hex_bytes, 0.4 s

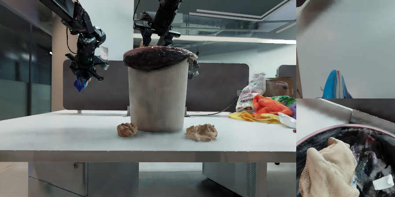R 5 -171 579, -34 60 72, 90 0 43, 42. L -266 -53 632, -35 71 61, 80 57 -20, 11. Camera 112, 0 1 100, 100 -2 0

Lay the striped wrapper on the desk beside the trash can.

7BD7AC92A8177DA7FEFFF661891A0C8DB6E5A14FFF
